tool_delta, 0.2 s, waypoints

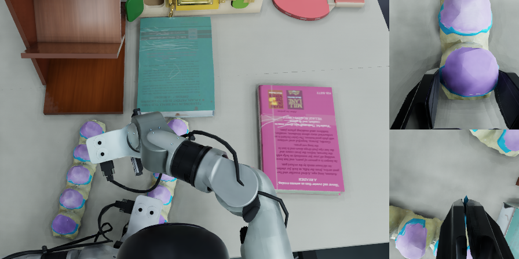R -86 796 327, -27 94 20, -29 -28 92, 3. L -42 842 196, 16 76 63, 97 0 -26, 45. Camera 854, 4 91 42, 100 -5 0

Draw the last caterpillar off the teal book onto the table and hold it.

R502493482504504474497 L500500500500500500494
